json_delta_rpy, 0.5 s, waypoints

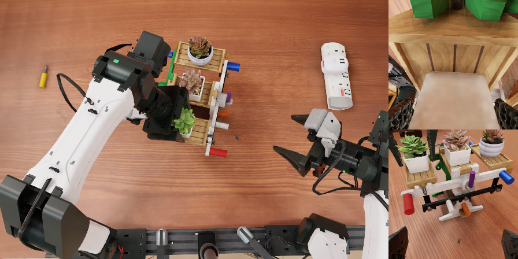R 212 -171 237, 51 76 -41, 83 -56 1, 76. L 253 44 192, -13 -49 -86, 97 -25 -1, 64. Camera 27 19 880, 30 0 -95, -3 -100 -1

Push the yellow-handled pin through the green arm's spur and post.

{"right": {"position": {"x": 0.3, "y": 0.2, "z": 0.5}, "rotation": {"roll": 0.0, "pitch": 0.4, "yaw": -0.3}}, "left": {"position": {"x": 8.3, "y": 12.2, "z": 15.1}, "rotation": {"roll": -0.1, "pitch": -0.2, "yaw": 0.1}, "grip": 0.71}}
